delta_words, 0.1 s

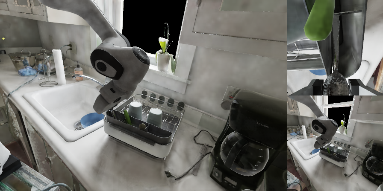R -104 319 530, -38 87 31, -54 7 -84, 33. Camera 496, 5 43 90, 99 -12 0

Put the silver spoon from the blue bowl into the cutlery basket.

R right 1 up 3 open 11
